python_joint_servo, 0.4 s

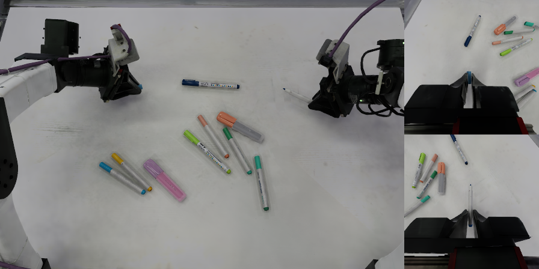R joints -7 109 70 -25 -47 -54, 414 -246 74, 37 69 -62, 86 -51 -6, 11. L joints -3 119 79 -20 53 51, 449 162 70, 26 -81 -53, -94 -33 3, 11. Camera 4 1 802, 41 1 -91, 1 -100 -1
right.servo_j([-0.118, 1.901, 1.214, -0.433, -0.813, -0.948])
right.gripper.move(0.011)
left.servo_j([-0.053, 2.075, 1.375, -0.343, 0.927, 0.892])
left.gripper.move(0.011)

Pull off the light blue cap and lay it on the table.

right.servo_j([-0.248, 1.931, 1.152, -0.159, -0.722, -0.745])
right.gripper.move(0.000)
left.servo_j([0.017, 2.222, 1.499, -0.193, 0.873, 0.756])
left.gripper.move(0.000)
